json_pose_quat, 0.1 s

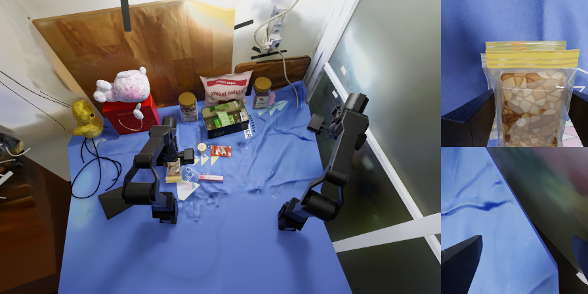R 293 -371 206, 41 -20 -89, -44 -90 0, 69. L 202 238 49, -3 1 -100, 12 -99 -1, 52. Camera -192 17 963, 47 3 -88, 6 -100 0
{"right": {"position": [0.293, -0.371, 0.206], "rotation": [0.053, 0.948, -0.218, 0.226], "gripper": 0.069}, "left": {"position": [0.202, 0.238, 0.049], "rotation": [0.004, -0.998, -0.062, 0.013], "gripper": 0.052}}

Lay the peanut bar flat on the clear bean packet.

{"right": {"rotation": [0.053, 0.948, -0.218, 0.227]}, "left": {"gripper": 0.085}}
